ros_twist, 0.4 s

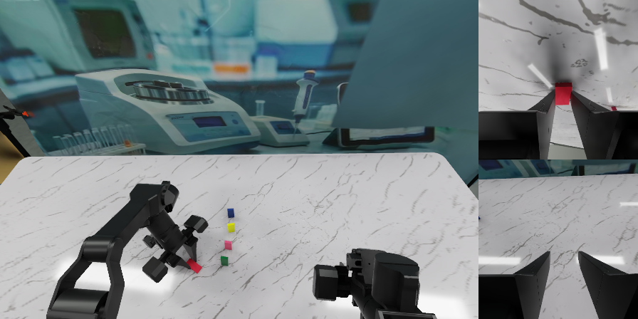R 326 -252 130, 75 -8 -66, -9 -100 1, 35. L 385 127 15, -26 -37 -89, 82 -58 1, 17. Camera 110 -18 704, 69 2 -72, 0 -100 -2

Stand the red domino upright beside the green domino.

right_twist: {linear: {x: 0.000, y: 0.000, z: 0.000}, angular: {x: 0.00, y: 0.00, z: 0.00}}
right_gripper: {position: 0.035}
left_twist: {linear: {x: -0.015, y: -0.018, z: 0.049}, angular: {x: 0.08, y: -0.19, z: -0.17}}
left_gripper: {position: 0.010}
